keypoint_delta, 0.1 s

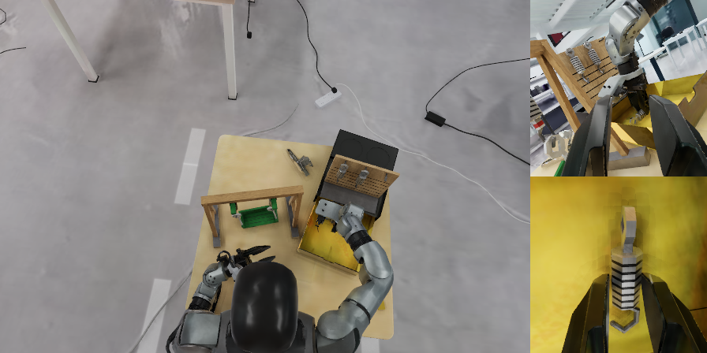R 260 1050 317, -1 99 15, 46 -13 88, 20. L 32 940 194, 91 -28 30, 40 49 -78, 26. Camera 1073, 2 91 42, 100 -2 0

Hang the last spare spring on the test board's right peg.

R500500500510497518491503482 L500500500498498504502502496
